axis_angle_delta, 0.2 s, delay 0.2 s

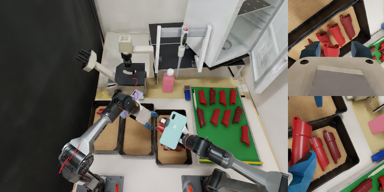R 232 -107 135, 56 27 -78, 79 -44 42, 32. L 280 -7 172, 19 -42 -89, 81 -44 38, 52. Camera -117 25 1007, 56 2 -83, 1 -100 -2

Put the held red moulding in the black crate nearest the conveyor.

right position: 0.7 1.0 0.9; rotation: 0.20 -0.91 0.35 1.9; gripper: 2.6
left position: -0.1 0.1 -0.2; rotation: -0.12 0.98 -0.15 0.3; gripper: 5.3
